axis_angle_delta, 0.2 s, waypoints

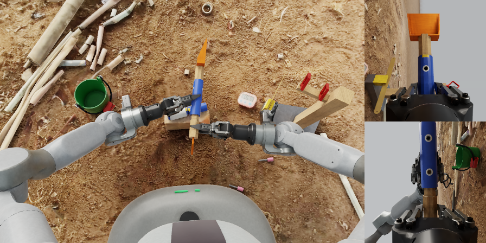R 384 -17 292, 13 99 -2, -2 -1 -100, 28. L 484 -29 292, 31 -95 0, 0 0 100, 32. Camera 148 25 1255, 26 0 -97, -2 -100 0

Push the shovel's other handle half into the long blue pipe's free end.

right position: 1.0 -0.1 0.1; rotation: 0.52 -0.54 -0.66 0.5; gripper: 0.0
left position: 0.0 0.0 0.0; rotation: 0.02 -0.20 0.98 0.1; gripper: 0.0
